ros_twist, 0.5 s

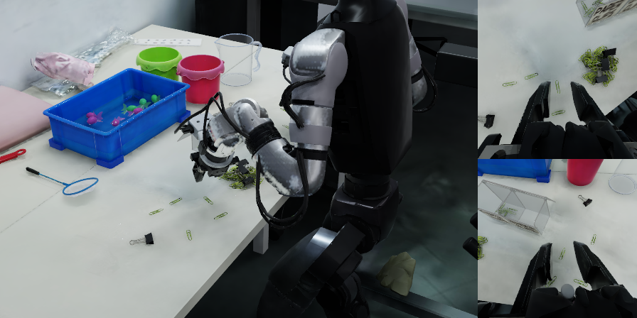R 217 -192 76, 69 13 -71, 15 -99 -3, 34. L 214 150 57, 44 -32 -84, -57 -82 1, 34. Camera -390 1056 759, 43 -74 -52, -86 -51 0

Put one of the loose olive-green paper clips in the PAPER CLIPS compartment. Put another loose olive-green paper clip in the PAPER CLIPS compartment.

right_twist: {linear: {x: -0.001, y: 0.000, z: -0.093}, angular: {x: -0.02, y: 0.12, z: -0.10}}
right_gripper: {position: 0.035}
left_twist: {linear: {x: 0.001, y: -0.003, z: -0.068}, angular: {x: 0.01, y: 0.01, z: 0.01}}
left_gripper: {position: 0.034}
